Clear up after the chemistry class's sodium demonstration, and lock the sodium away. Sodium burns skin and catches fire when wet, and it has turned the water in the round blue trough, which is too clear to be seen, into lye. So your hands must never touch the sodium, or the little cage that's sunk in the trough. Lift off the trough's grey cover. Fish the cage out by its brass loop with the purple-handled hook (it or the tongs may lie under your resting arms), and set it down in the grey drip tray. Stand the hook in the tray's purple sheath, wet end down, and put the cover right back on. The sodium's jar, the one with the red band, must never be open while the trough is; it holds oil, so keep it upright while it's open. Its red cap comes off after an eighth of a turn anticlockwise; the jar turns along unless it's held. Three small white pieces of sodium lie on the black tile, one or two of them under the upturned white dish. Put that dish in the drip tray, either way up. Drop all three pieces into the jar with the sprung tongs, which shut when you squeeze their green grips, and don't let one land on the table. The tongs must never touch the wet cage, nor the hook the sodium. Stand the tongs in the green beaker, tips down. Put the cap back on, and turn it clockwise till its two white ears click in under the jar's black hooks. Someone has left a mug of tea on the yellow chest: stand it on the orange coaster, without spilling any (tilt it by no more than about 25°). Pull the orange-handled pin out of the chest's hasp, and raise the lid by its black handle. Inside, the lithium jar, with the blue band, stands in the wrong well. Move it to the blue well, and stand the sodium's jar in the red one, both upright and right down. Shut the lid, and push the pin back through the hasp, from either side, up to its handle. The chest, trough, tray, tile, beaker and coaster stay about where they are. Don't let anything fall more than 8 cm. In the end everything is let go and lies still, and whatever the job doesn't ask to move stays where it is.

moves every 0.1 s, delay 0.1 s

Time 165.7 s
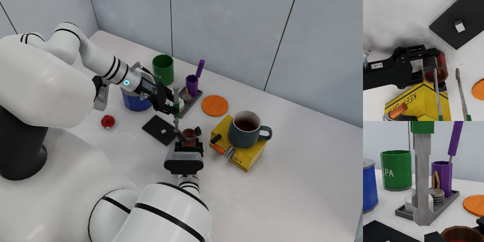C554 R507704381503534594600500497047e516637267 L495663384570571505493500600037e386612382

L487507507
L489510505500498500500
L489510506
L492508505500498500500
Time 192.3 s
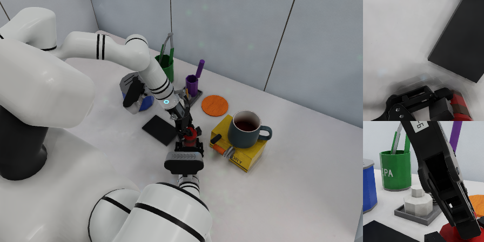C554 R507704381503534594600500497047e516637267 L508692381541591491523499597020e424603381

L499502499499515501490
L499502499499511501490
L499502499500508501490
L500502500500505500490
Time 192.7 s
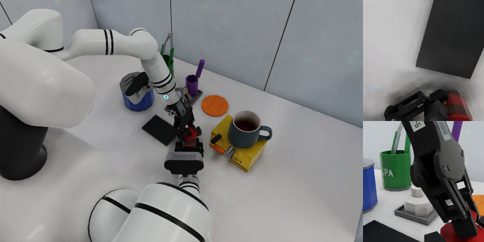C554 R507704381503534594600500497047e516637267 L508692380538591482542500591020e428602378

L499502500
L499502500501500500518
L499502501501500501518
L499501501500500501514
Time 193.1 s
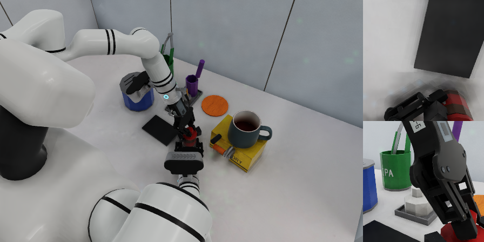C554 R507704381503534594600500497047e516637267 L508692381537591482544500590028e429602378

hold
L500501498
L500501498
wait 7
R501500500500500500514 L499488501
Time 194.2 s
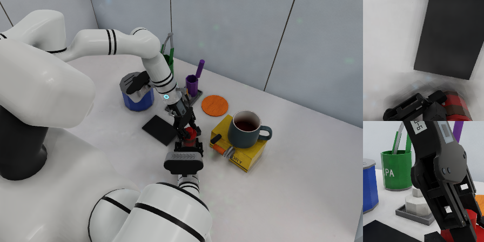C554 R507704381503534594600500497047e516637267 L508692380537591482544500590036e429601378

R501500500500500500511 L497476502
R500500500500500500509 L490473504499499495490
R501497502 L484476504498498492490
R501496502 L474479506497496488494
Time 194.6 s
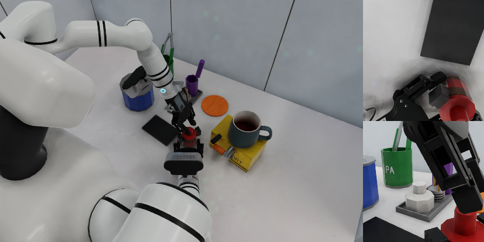C554 R507705381502535594600500498057e516637267 L506683378541589480544500590030e421600383

R501496502 L472478505495495485500
R501496502 L478490506497496491500
R501496491 L479490505497495491500
R500494480 L477481498494496485500
